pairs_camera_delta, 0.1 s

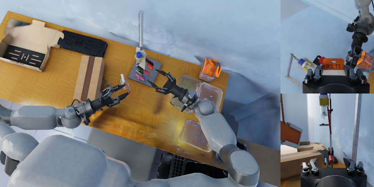R 65 -90 1138, -79 -54 29, 60 -78 20, 71. L -67 -19 1043, 89 -45 -1, 33 62 72, 55. Camera 1282, 0 -28 -96

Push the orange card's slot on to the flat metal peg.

R: position x=-9 y=-7 z=+7 rotation rx=+0.3 ry=+0.4 rz=+0.3 grip=+1 | L: position x=+5 y=-18 z=+1 rotation rx=-14.2 ry=+6.2 rz=-8.0 grip=-41
